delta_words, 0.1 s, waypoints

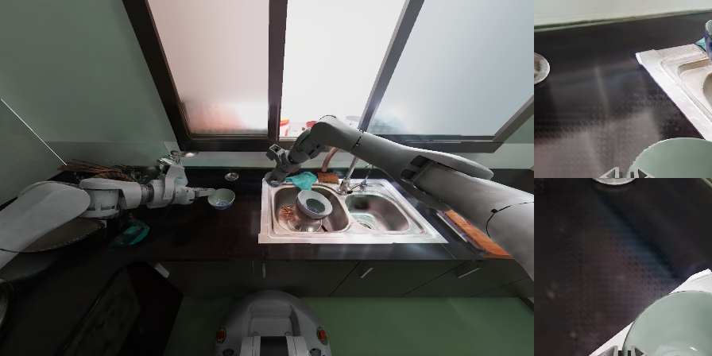R 13 482 589, -37 82 44, 63 -12 77, 3. L -241 453 478, 47 58 66, 87 -18 -46, 4. Base. Camera 615, 0 62 78, 100 0 0

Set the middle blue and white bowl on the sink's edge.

R left 3 down 7 tipnear 1 tipleft 1 close 3 L left 3 down 1 near 1 cw 1 tipleft 1 close 4 B499500500
